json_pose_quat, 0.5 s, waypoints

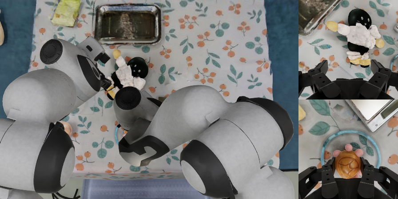R 331 56 29, 1 0 -100, -69 -72 0, 46. L 496 177 120, 24 -24 -94, -71 -71 0, 85. Camera -1 -19 1278, 34 2 -94, 6 -100 0
{"right": {"position": [0.331, 0.056, 0.029], "rotation": [0.001, -0.928, 0.372, -0.002], "gripper": 0.046}, "left": {"position": [0.496, 0.177, 0.120], "rotation": [0.067, 0.910, -0.377, 0.159], "gripper": 0.085}}

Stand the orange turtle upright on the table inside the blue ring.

{"right": {"position": [0.330, 0.054, 0.024], "rotation": [0.002, -0.930, 0.367, 0.000], "gripper": 0.006}, "left": {"rotation": [0.068, 0.910, -0.377, 0.159]}}
